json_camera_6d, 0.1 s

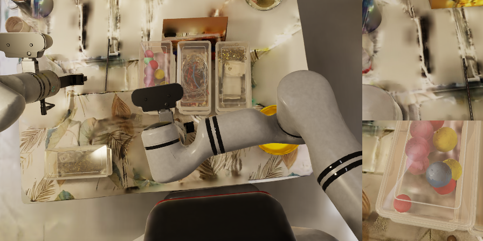R -10 17 824, 5 -8 100, 98 -17 -7, 29. L -266 -109 820, 10 -22 97, 99 3 -10, 19. Camera 866, -9 -16 -98
{"right": {"position": [-0.010, 0.017, 0.824], "rotation": [-0.177, -0.982, -0.069, 0.983, -0.172, -0.065], "gripper": 0.029}, "left": {"position": [-0.266, -0.109, 0.820], "rotation": [0.008, -0.974, -0.227, 0.994, 0.031, -0.100], "gripper": 0.019}}

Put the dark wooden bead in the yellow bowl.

{"right": {"position": [-0.011, 0.007, 0.841], "rotation": [-0.174, -0.982, -0.068, 0.983, -0.170, -0.065], "gripper": 0.030}, "left": {"position": [-0.266, -0.109, 0.820], "rotation": [0.007, -0.974, -0.227, 0.994, 0.031, -0.101], "gripper": 0.020}}
